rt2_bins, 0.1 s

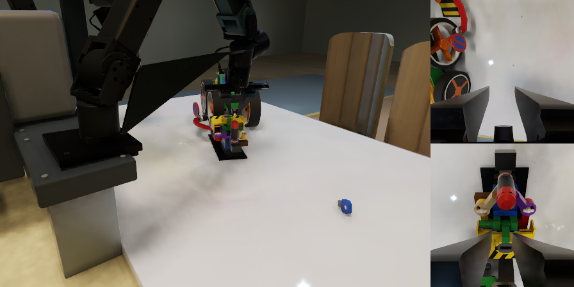R 411 -97 138, 16 31 -94, -88 47 0, 22. L 283 256 232, 40 -9 -91, -80 45 -39, 32. Camera -146 -737 383, 56 74 -37, 79 -61 0

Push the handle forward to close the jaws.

0 121 117 129 135 125 127 187 134 123 128 127 128 117 174
